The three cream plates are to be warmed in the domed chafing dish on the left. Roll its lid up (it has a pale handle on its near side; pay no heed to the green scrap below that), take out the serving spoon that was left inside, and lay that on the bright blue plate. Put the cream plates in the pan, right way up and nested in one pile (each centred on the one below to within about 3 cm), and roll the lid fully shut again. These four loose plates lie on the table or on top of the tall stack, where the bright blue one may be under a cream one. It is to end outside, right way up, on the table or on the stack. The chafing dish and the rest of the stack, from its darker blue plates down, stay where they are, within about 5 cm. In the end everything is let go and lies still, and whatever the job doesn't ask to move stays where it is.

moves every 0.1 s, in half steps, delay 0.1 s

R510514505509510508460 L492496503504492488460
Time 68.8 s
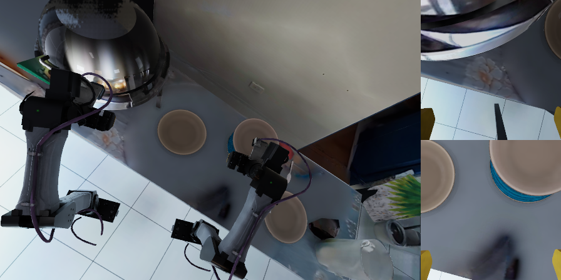C562 R582674305513587547597499475093 L448674336512588546597500475093

R520528508518520515460 L484492503510484473460
R525536512527528523460 L479488505514476461462
R527524518538532523470 L483478506520474453483
R526510527546534522479 L492468507525476451491
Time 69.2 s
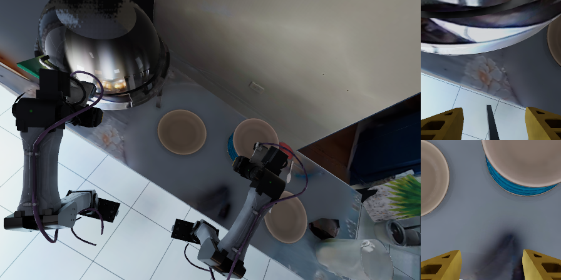C562 R585683304511588547593507465037 L443676337515587548599491486042

R526508531548534522494 L497464510529478448500
R526508533548534522500 L498464511529478448500
R529508535548534522500 L496464514529478448500
R531506534548534522500 L497462516529480450500
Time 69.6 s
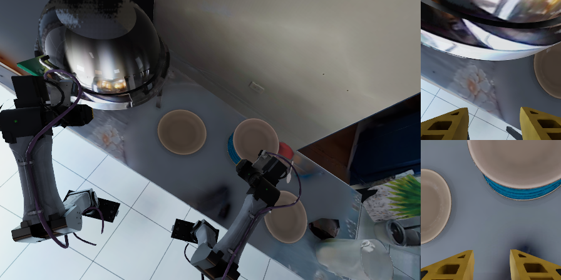C562 R590690305510581557583524450024 L438675337524578558595470501037

R533504533550534521500 L495460516529480450500
R531502534549534519500 L493458517529480450500
R531500534549534519500 L491456518531478449500
R530498532549534519500 L492456520531478449500
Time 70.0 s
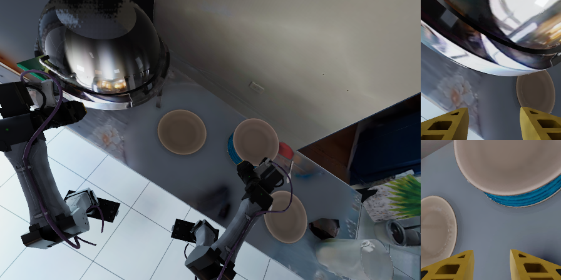C562 R594699308513573568566544440024 L434673339530565570584447513037

R532496531549536519500 L492454520532478451500
R531496529549536519500 L489452523532478453500
R529492530549536519500 L486450522532478453500
R529490528548536517500 L484450522531478454500
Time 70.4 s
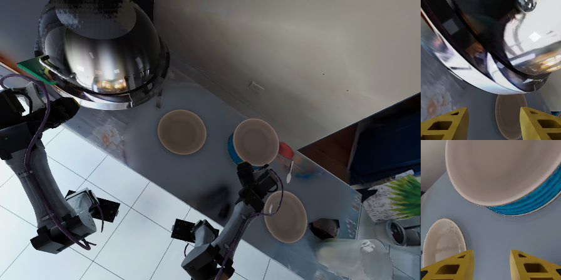C562 R597706309517565574550559436024 L431672341531552579569430519037

R529490528550536517500 L483448523531478454500
R528488526550538517500 L481446524531478455500
R530488526549538515500 L478446522533476455500
R529486524549540515500 L478444522533476455500
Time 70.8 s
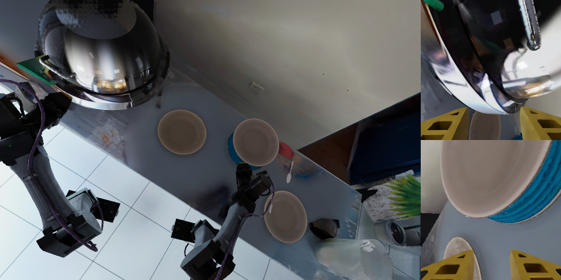C562 R599714311524555580526576440024 L426671345528537589544413522037

R529486524547542513500 L477442520534476457500
R527492524545542514500 L476440521532476459500
R529496524546542516500 L471440521532474459500
R527486518537532508500 L477446512527480474500
